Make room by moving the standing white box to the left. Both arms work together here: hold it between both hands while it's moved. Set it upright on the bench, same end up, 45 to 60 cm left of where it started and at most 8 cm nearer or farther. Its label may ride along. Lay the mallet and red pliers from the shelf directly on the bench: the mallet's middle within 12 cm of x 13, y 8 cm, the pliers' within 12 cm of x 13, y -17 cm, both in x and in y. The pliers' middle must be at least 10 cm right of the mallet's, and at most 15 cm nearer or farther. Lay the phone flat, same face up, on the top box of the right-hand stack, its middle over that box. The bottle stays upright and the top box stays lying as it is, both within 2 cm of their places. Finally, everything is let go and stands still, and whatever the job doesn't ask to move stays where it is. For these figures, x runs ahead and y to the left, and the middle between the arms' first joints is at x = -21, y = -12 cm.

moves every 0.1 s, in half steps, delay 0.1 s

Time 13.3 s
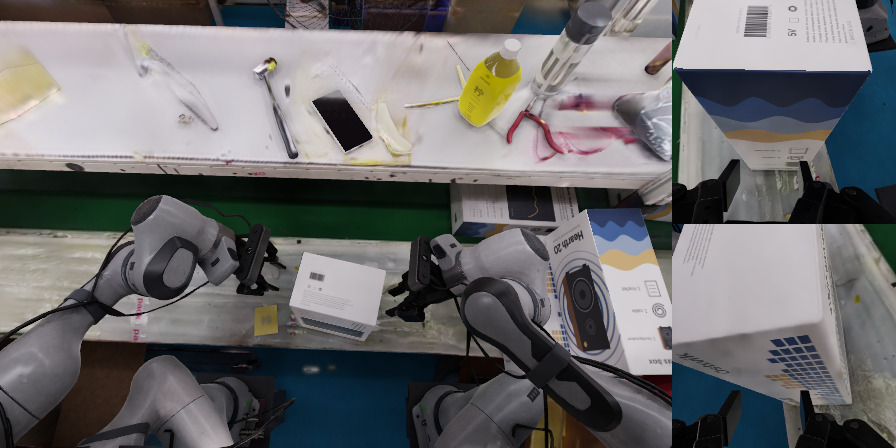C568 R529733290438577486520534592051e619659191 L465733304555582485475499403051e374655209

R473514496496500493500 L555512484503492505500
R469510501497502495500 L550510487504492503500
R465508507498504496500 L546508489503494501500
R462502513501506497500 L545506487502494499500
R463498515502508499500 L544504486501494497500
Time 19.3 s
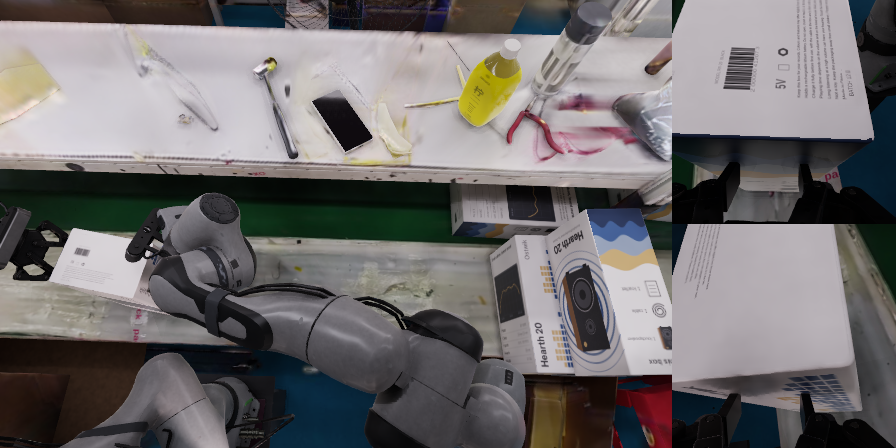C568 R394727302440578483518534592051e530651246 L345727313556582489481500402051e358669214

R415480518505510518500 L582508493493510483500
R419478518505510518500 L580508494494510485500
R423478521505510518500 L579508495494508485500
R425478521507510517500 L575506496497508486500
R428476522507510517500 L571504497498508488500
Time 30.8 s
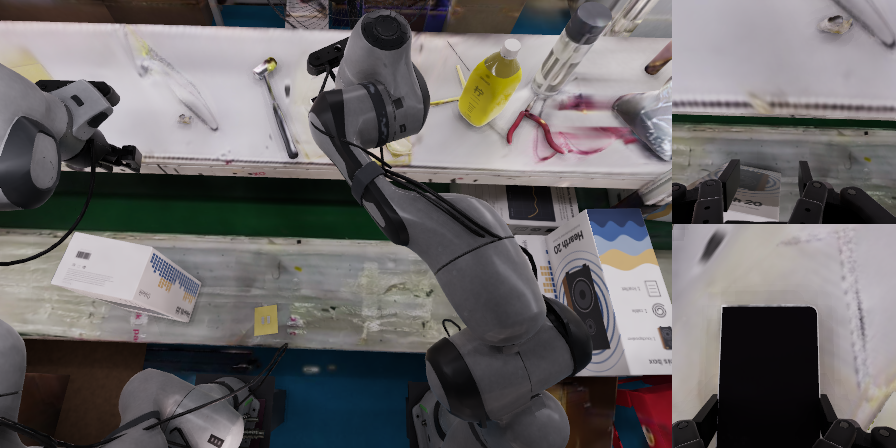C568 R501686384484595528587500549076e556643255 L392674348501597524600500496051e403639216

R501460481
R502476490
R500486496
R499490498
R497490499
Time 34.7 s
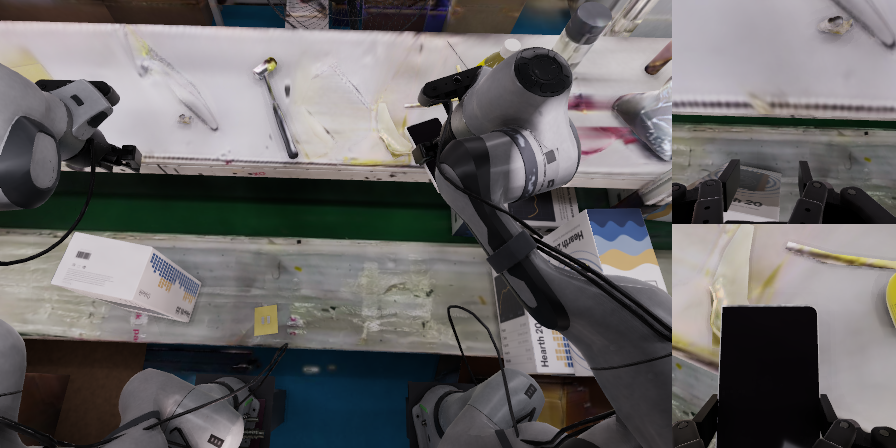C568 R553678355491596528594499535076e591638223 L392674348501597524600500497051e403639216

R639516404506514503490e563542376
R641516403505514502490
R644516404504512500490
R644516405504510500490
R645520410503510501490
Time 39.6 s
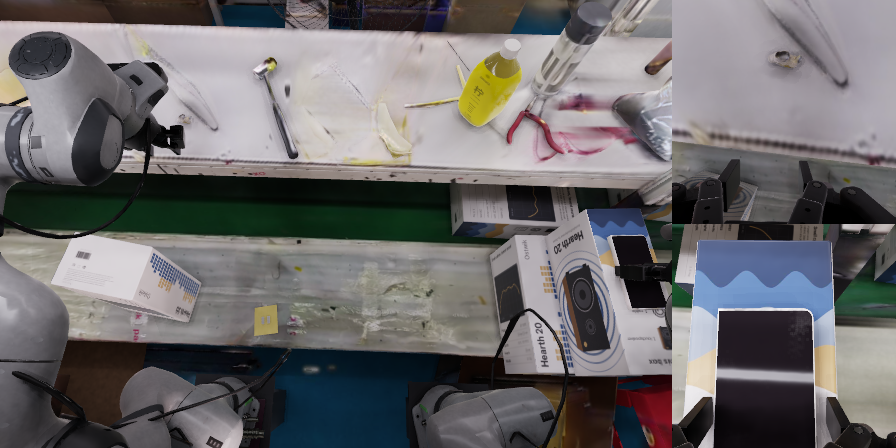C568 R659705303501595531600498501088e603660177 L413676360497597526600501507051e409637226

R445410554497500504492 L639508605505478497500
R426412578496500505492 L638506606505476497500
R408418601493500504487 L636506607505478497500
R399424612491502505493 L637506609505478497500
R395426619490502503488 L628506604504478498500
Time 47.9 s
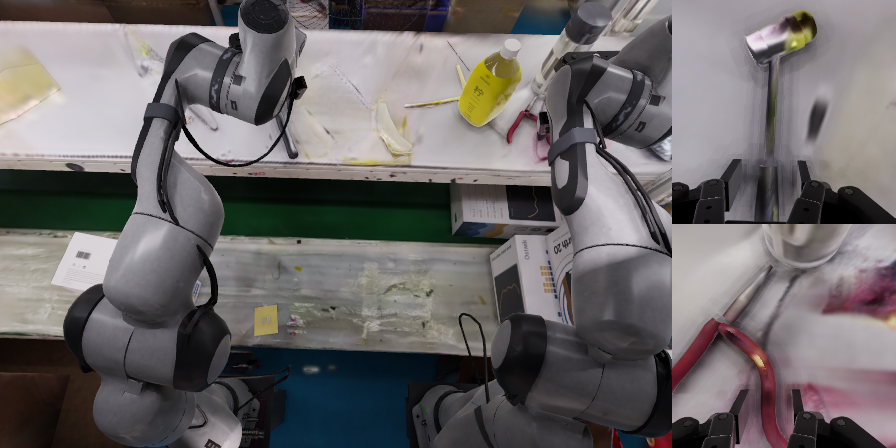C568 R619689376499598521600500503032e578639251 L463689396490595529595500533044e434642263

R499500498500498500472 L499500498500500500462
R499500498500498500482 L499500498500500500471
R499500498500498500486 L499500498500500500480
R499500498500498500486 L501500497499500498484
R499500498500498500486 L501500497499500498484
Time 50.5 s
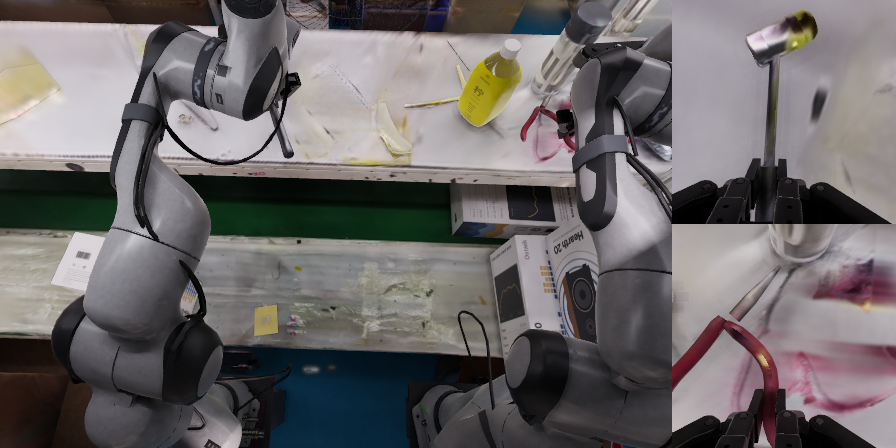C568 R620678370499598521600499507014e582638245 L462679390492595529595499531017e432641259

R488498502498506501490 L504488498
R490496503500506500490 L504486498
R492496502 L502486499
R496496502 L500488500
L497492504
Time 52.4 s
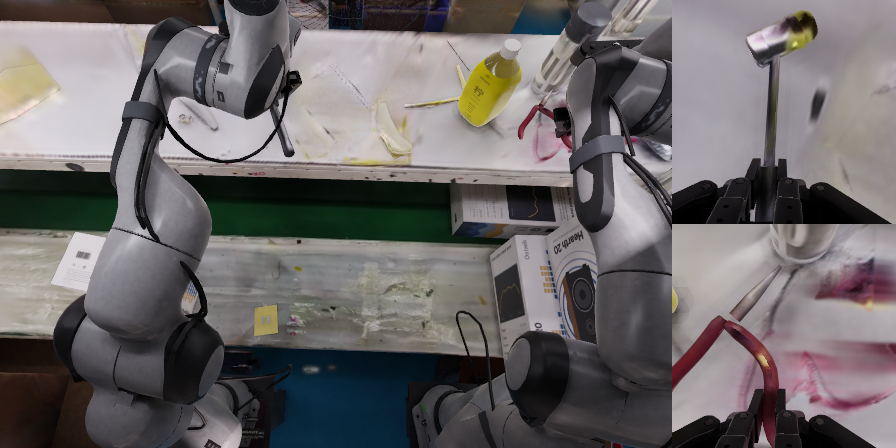C568 R618677370500598521600499504014e582638244 L462677390490595529595500532017e432641259

R462504462502506499490 L496504450503490501490
R440504443502508499490 L492508421503488501490
R411502418506510499490 L486510376505482502490
R392502399509512500490 L483512344507480501490
R380502380511514499490 L480516318510478502490
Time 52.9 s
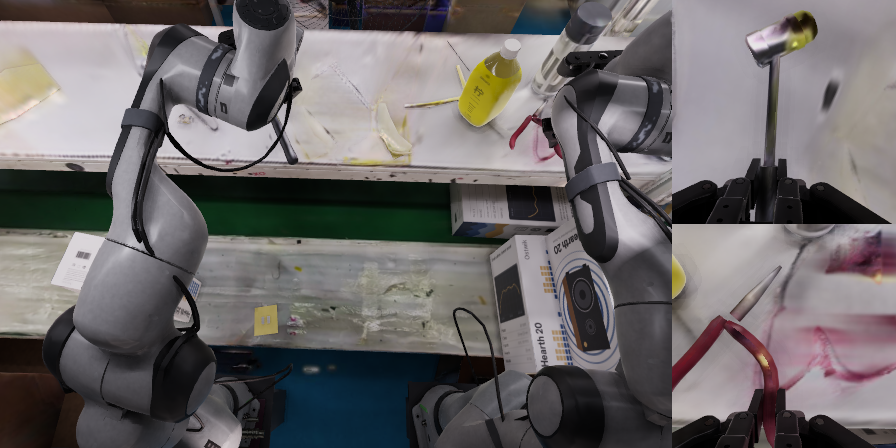C568 R612677362506598518600494498014e587637234 L462677382485594530591502540017e429639253

R375506367510514497490 L477520304510476502490
R379510358509516495490 L472528298510476502490
R384514358506518494490 L469532297510474502490
R389518359505520493490 L467536298511474503490
R393522362503522489490 L466536303509474504490
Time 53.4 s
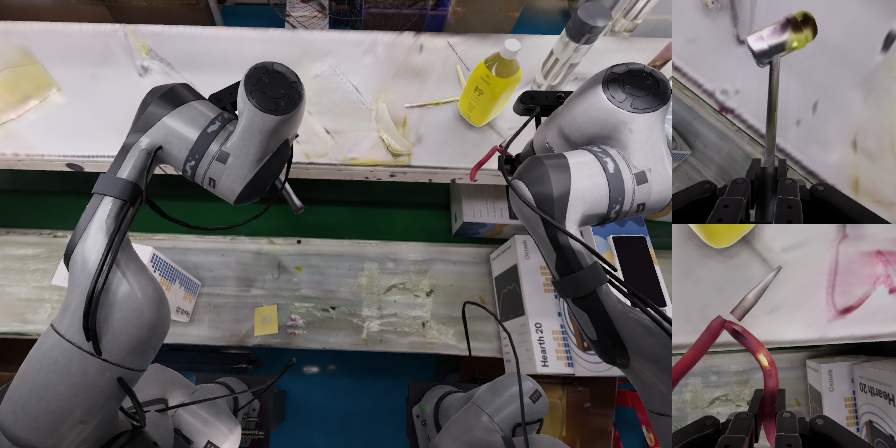C568 R588676340510597522599492489014e597641211 L460676352478592531583501556017e418636228

R399528370503522489490 L465540310510474506490
R403534377503522489490 L464542320510474506490
R416556397502520490490e481524426 L462562348509474504490
R423576414499520494490e478520437 L462580373506474503490
R433612438497520499490 L465612412503476501490
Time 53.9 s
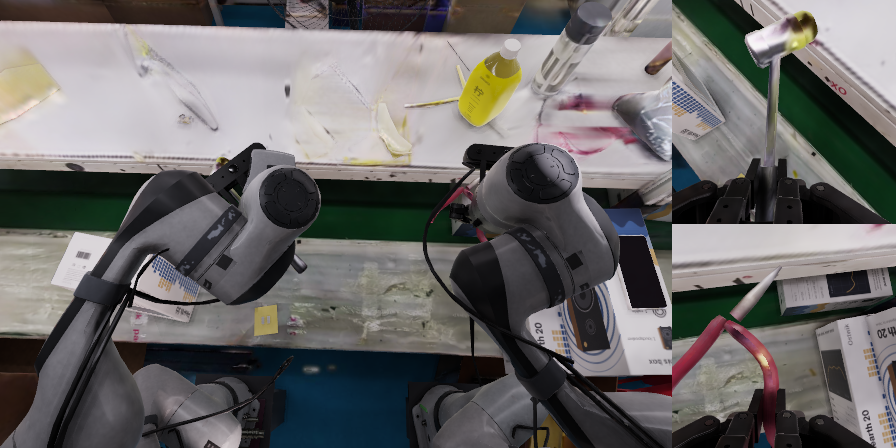C568 R567679317519595523596486478014e600646197 L457680321468589532572501570017e408641207

R439638458496520505490 L470636439498476496490
R444660480498518510490 L477664469496478493490
R448674491499518512490 L486682491496480488490
R450680495499516512490 L490692503495480487490
R450680495498516513490 L492694506495480487490
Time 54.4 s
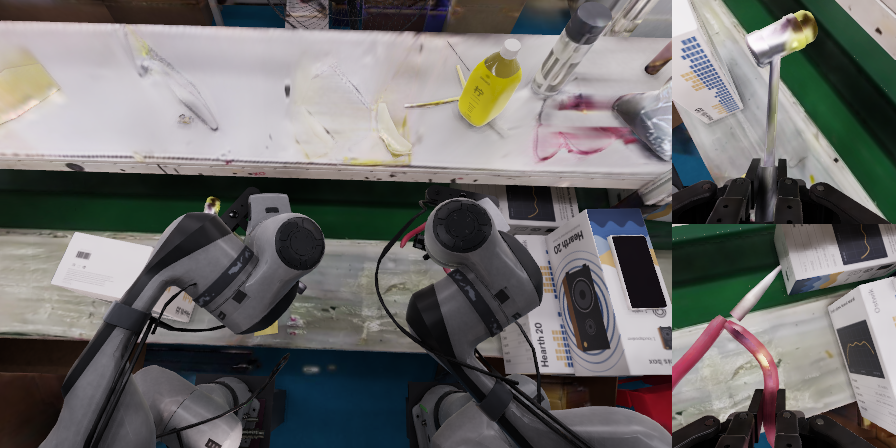C568 R555702311522595521594485469014e599648192 L452702313462589527560501580017e407644200

R450680495499516514490 L494692506494480485490
R449678498499518514490e448476516 L497690506494480485490
R450678499498518513490e437468531 L496690505494478485490
R453676500497520511490 L497688504493478488490
R455678501497520511490 L497688504493478488490
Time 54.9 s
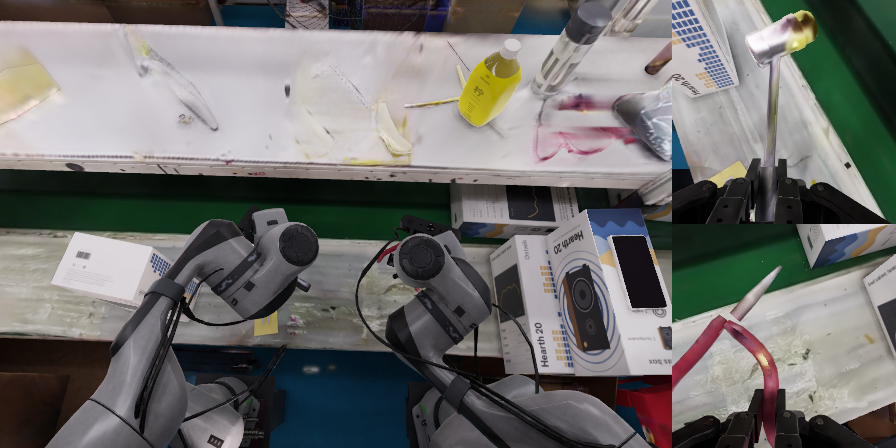C568 R545734309518596520592491463014e595645195 L450734317464591520549500587017e413641206

R454678502497520511490 L497686504493478488490
R454680502497520511490 L494686506496478488490
R454680504497522511490 L490684507497478490490
R458678506496520509490 L490680507495478491490
R462678509497520506490 L491678505495478491490
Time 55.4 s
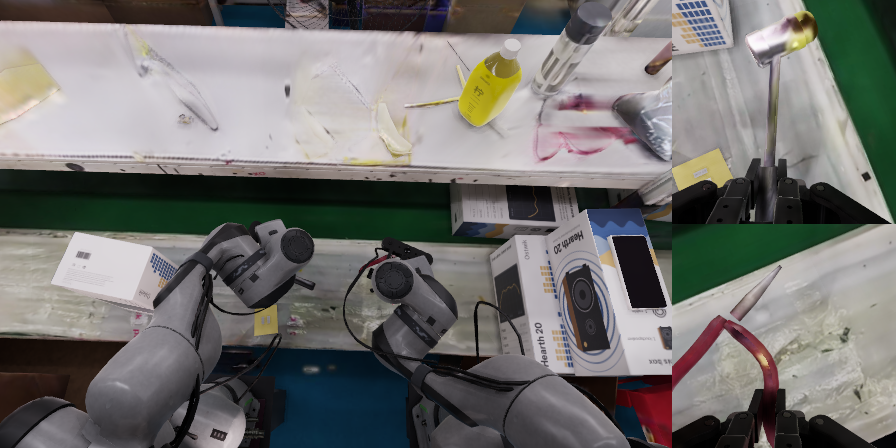C568 R535764308513597520589497455014e583638210 L449766320467593513536500593017e424636226

R469666510496518505490 L495662503495482491490
R472658511494516506490 L496648500496484493490
R476634510492514506490 L500618500496488493490
R479612516493514508490 L504596498499490494490
R484586517495512507490 L503568496500494496490
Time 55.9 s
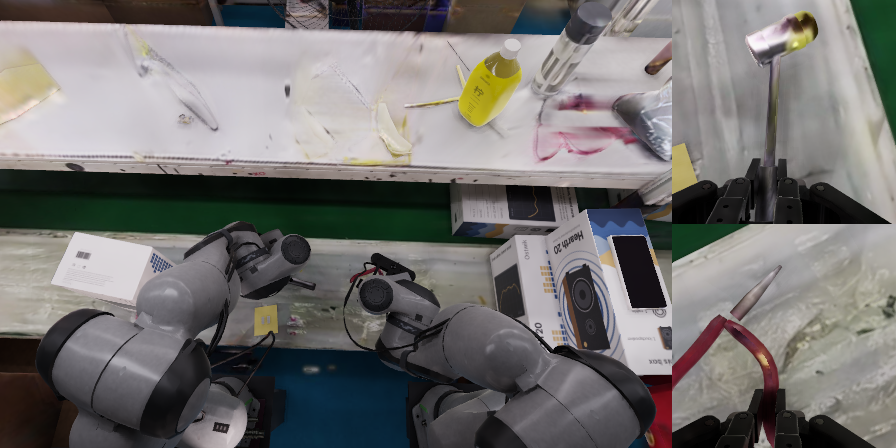C568 R530790307513597520587499450014e567637236 L448792322468595508527501596017e430639253

R491566516496510505490 L501550493
R497548515496508505490 L498534492
R501536515497508504490 L497524490
R503528514498508505490 L495516487
R504524512498508505490 L494514485
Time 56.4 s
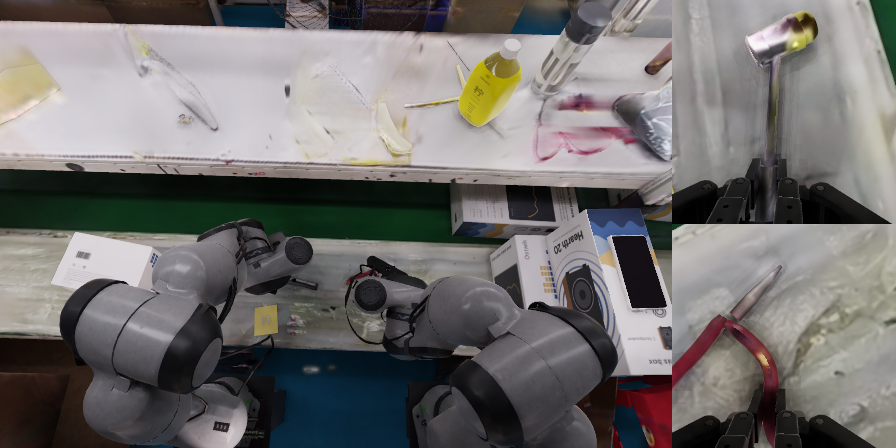C568 R528799308513597519586499449014e562640251 L449801323469595507525501597017e431642264

R505520509496506505490 L494510485
R504518507496506505490 L493508483
R504516507497506504490 L493506483
R506514506497506504490 L495504482
R506512506497506504490 L495504482
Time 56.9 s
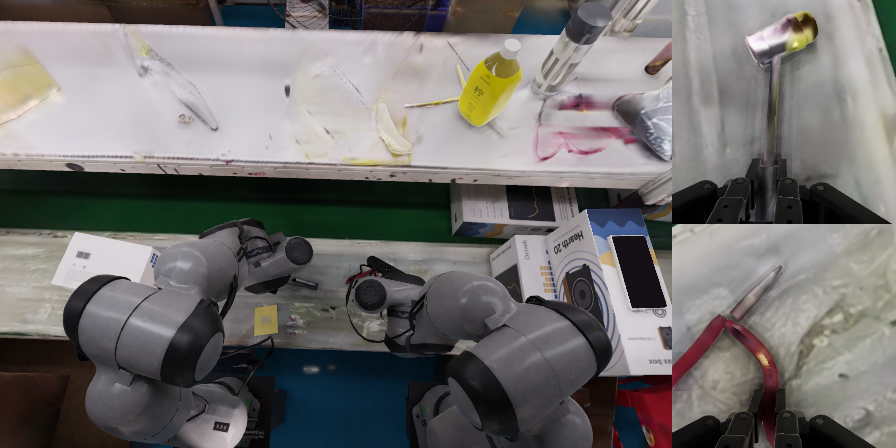C568 R528800308512597519586499448014e562641253 L448802324469595507525501597017e431643265

R506512506497506504490 L495502482
R506510506497506504490 L495502482
R505508504 L495502482
R504506503 L496500484
L496498484
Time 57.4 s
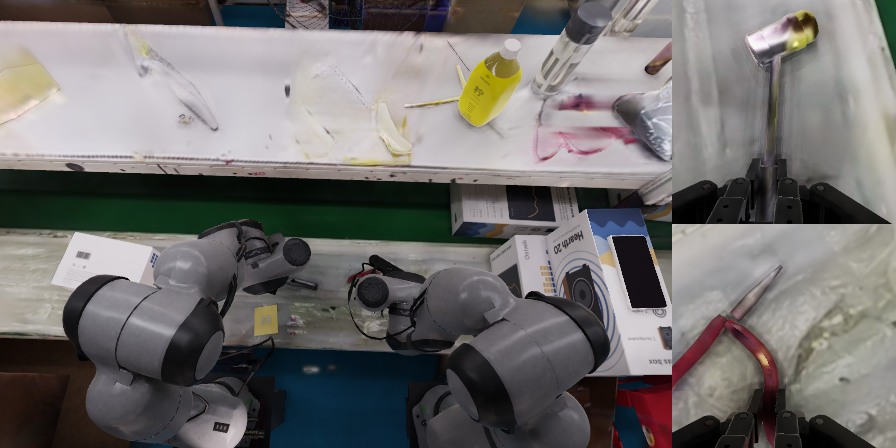C568 R529802309511598518584500446014e562641255 L448802323470595508525500597017e431643265

L496498484
L497498486
L498498492
hold
hold
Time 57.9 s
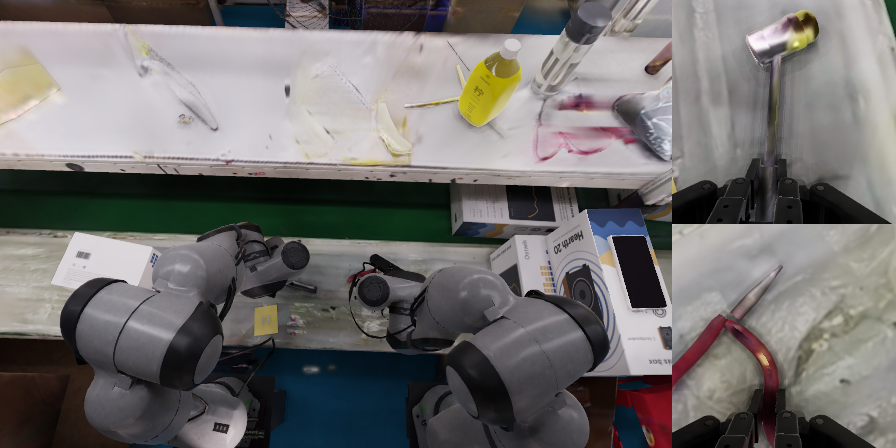C568 R529802309511598518584500446014e562642256 L448802321470595508525500597017e431642264

L502498504
L502498504
L502498504
L502498504
L502498504
L502498504
L502498504
L502498504
L502498504
L502498504
L500500504
L500500504
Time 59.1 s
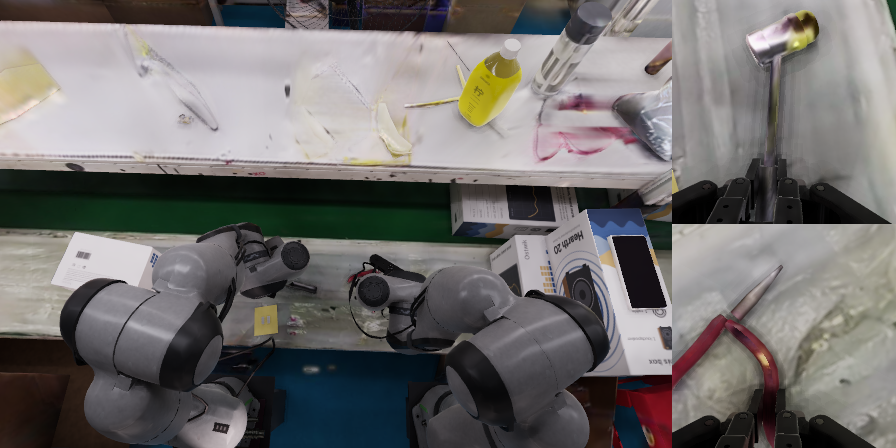C568 R529802309511598518584500446014e562642256 L448802321470595507524500597017e431642264

R499500498500500500526 L500500504500500500530
R499498498500500500527 L500500504500500500530
R499498498500500500526 L500500504500500500529
R500500500500500500517 L500502500498500501520
R502500499500500500508 L497504495498500501512
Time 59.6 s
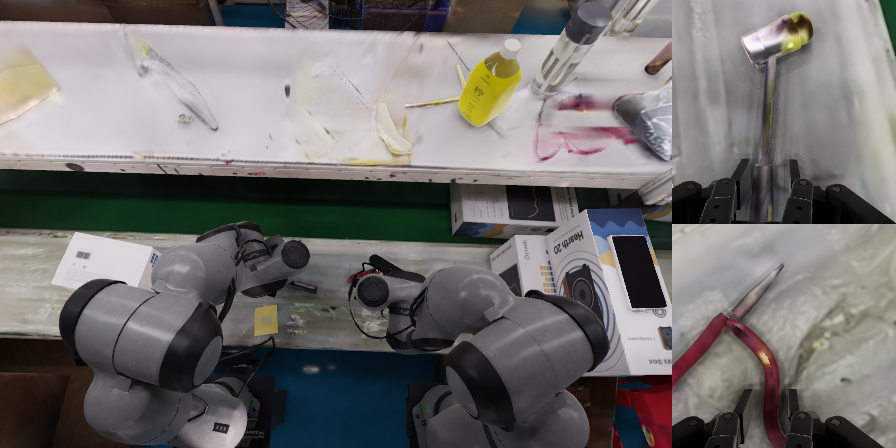C568 R528802309511598518584500446036e562642256 L448802322470595508524499597039e431642264

R503500501 L497506495
L497506495
L497506495
L499506494
L500506496
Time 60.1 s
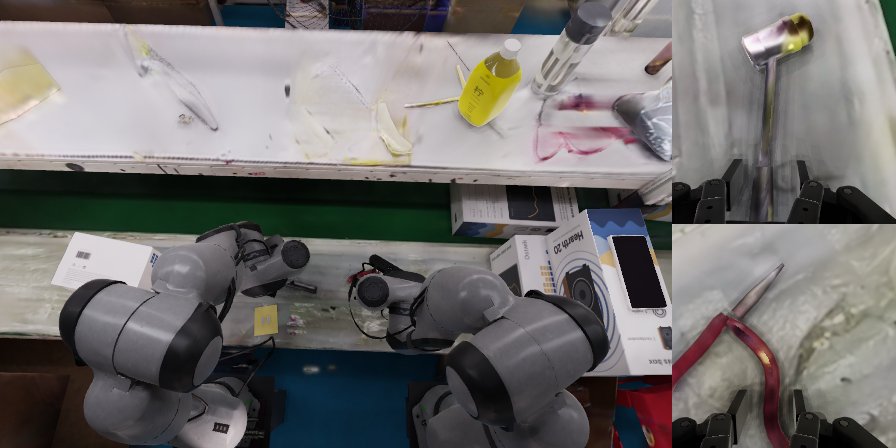C568 R528802309511598518584500446040e562642256 L448802322470595508524499597047e431642264

L500504496
L501504497
hold
hold
hold
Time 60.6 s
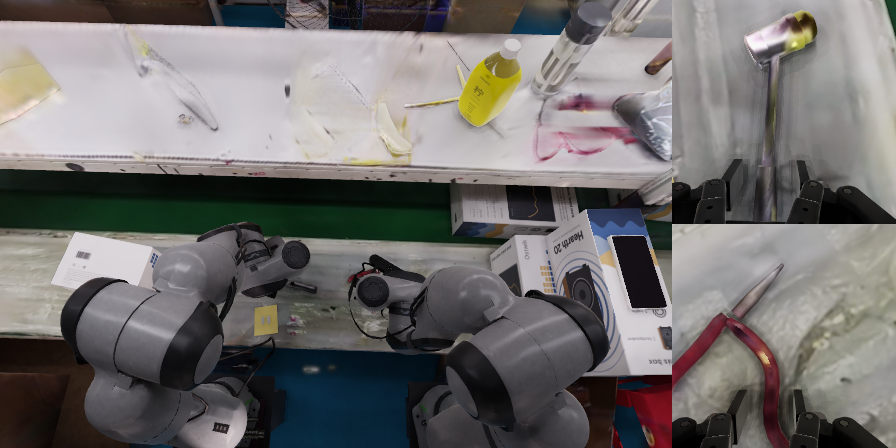C568 R528802309511598518584500446040e562641255 L448802321470595507524500597047e431642264

R500492500 L501492502
R500484500 L501484502
R500464500 L499462503
R499444498 L496442502499500498500
R495416491496498502508 L488412504500500496507
R496396484496498500508 L480390504502500490507
R495378473490496503527 L463374504500500482523
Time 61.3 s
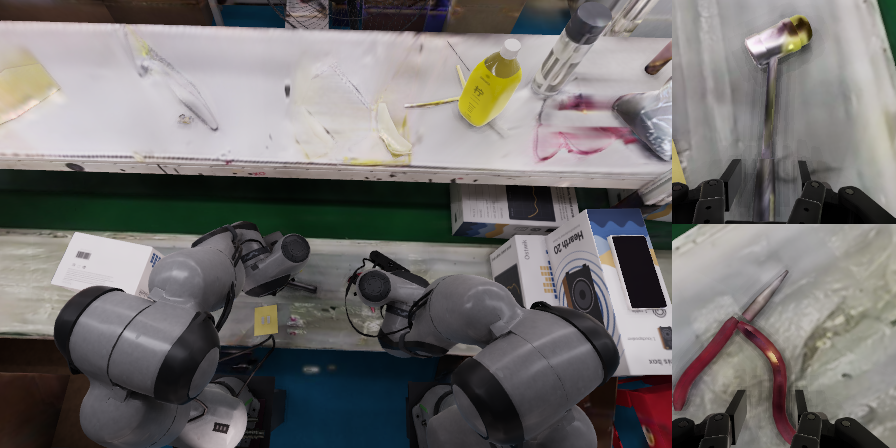C568 R527796310509598516583501444045e564639248 L449797322472596505524502597051e430640258

R488368461488494504521 L451366501499500478517
R480374454486494507538 L444374500500502475532
R477384453485494510529 L444384498500502475524
R482412457487494509520 L456412494500500479515
R486436465489494508511 L468434492501500484507
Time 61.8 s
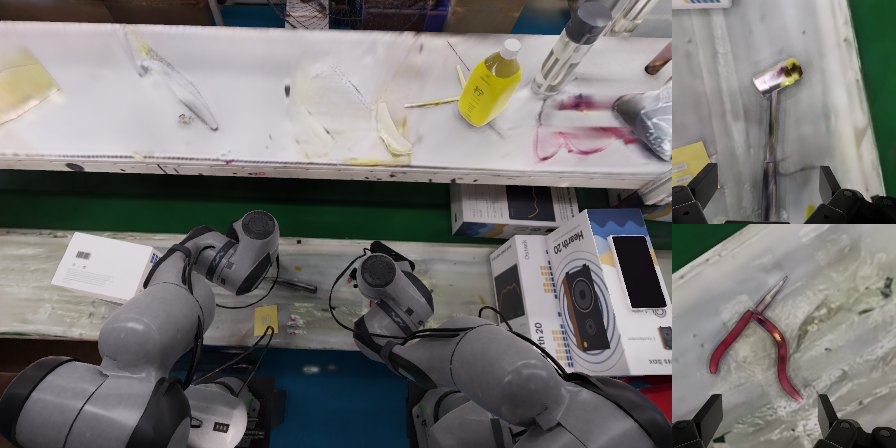C568 R525776307506599510583500444081e571636225 L443776324485599502524502597086e425636237

R488462473489494506500 L485462492502500490500
R488482477491496505500 L494480492501500493500
R489492479491496505500 L499492494
R488496481492496502500 L499496494
R488496481492496502500 L498494496
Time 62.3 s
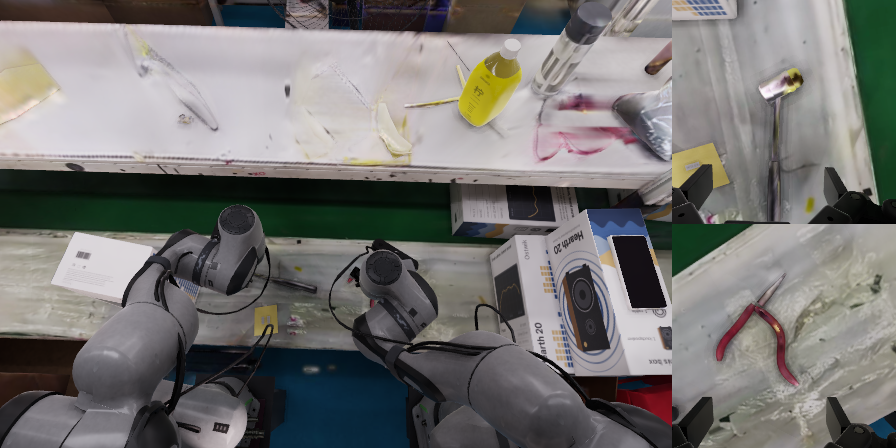C568 R525770305505600509583501444089e576636218 L440771323490599502525501597088e422636229

R488496481492496502500 L496494497
R488496486495496503500 L496494497
R492494493 L496494497
R496494500 L499496498
R499496503
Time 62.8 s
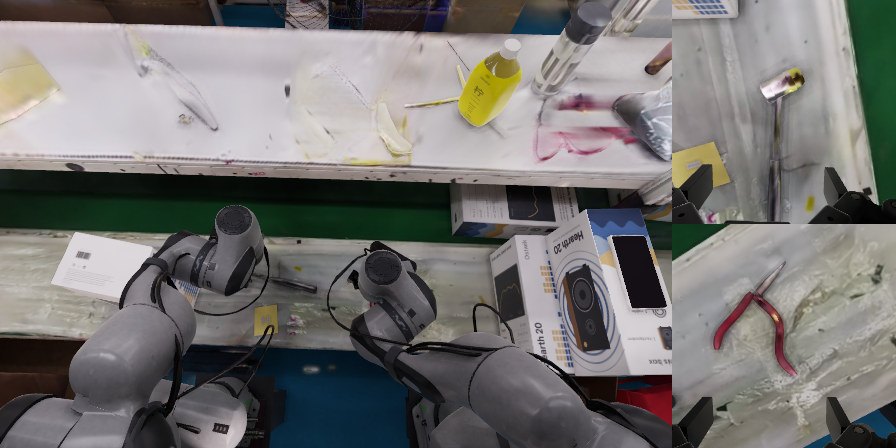C568 R523770302503600506584500446089e576636218 L440770323491600502524500597088e422636228

R499498503
hold
hold
hold
hold
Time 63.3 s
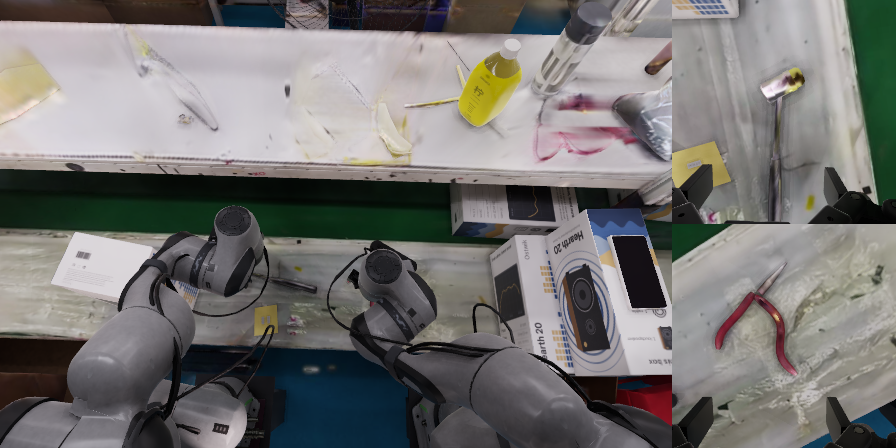C568 R523769303503600506584500446089e576636218 L440770323491600502524500597088e421636227

hold
hold
hold
hold
hold
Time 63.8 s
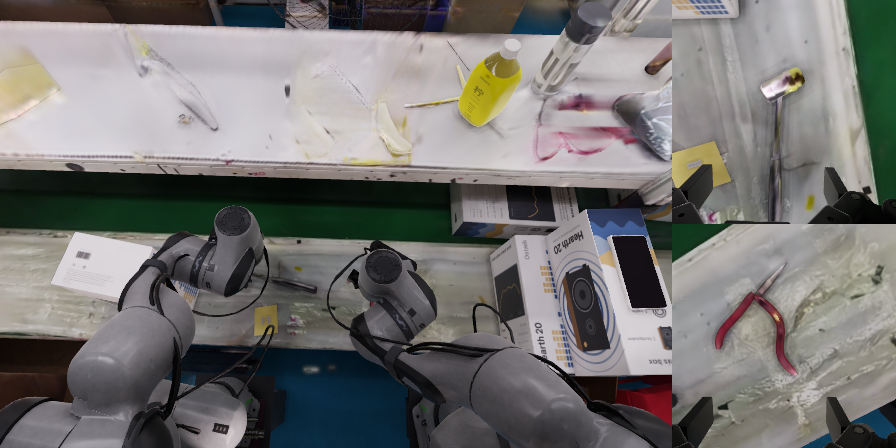C568 R523769303503600505584500446089e576636218 L440770323491600502524500597088e421636227

hold
hold
hold
hold
hold
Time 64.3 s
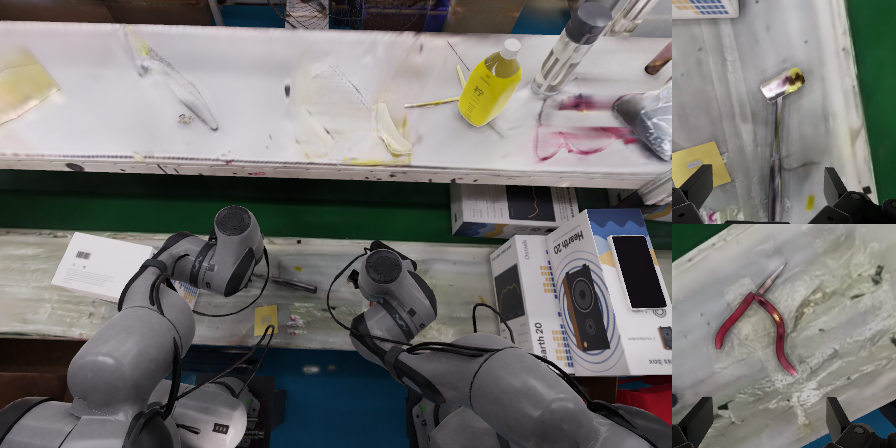C568 R523769303503600505584500446089e576636218 L440770323491600502524500597088e421636227

done
